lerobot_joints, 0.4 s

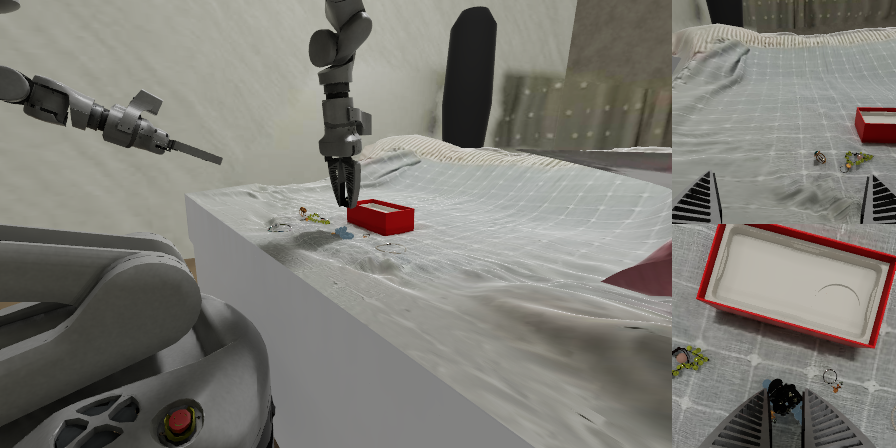R joints 45 -9 -117 -56 162 -50 -49, 582 -12 81, 14 3 -99, 20 -98 0, 27. L joints 127 -3 -9 -162 -4 17 -5, 337 273 180, 92 2 -38, 1 -100 -4, 119. Camera 119 -655 221, 54 81 -24, 83 -56 0
{"right_j1.pos": 45.5, "right_j2.pos": -8.6, "right_j3.pos": -117.0, "right_j4.pos": -55.8, "right_j5.pos": 161.9, "right_j6.pos": -49.7, "right_j7.pos": -49.1, "right_grip.pos": 23, "left_j1.pos": 127.2, "left_j2.pos": -3.4, "left_j3.pos": -9.2, "left_j4.pos": -162.4, "left_j5.pos": -4.4, "left_j6.pos": 17.2, "left_j7.pos": -5.1, "left_grip.pos": 99}

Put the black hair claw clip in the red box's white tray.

{"right_j1.pos": 47.0, "right_j2.pos": -7.8, "right_j3.pos": -116.4, "right_j4.pos": -57.2, "right_j5.pos": 147.3, "right_j6.pos": -46.3, "right_j7.pos": -37.9, "right_grip.pos": 0, "left_j1.pos": 127.2, "left_j2.pos": -3.4, "left_j3.pos": -9.2, "left_j4.pos": -162.4, "left_j5.pos": -4.4, "left_j6.pos": 17.2, "left_j7.pos": -5.1, "left_grip.pos": 99}
